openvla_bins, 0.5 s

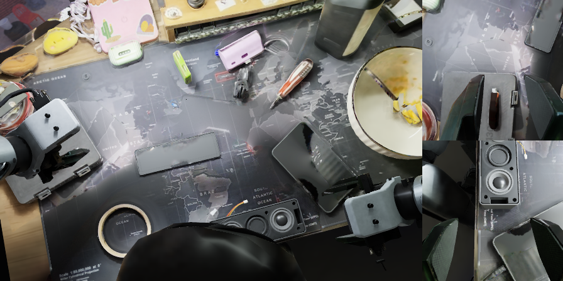R 188 112 619, -63 30 72, -24 -95 18, 63. L -208 2 634, 43 -15 89, 57 81 -13, 37. Camera 727, 0 -19 -98

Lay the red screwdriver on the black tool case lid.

128 128 128 128 128 128 197 184 110 133 134 133 117 117
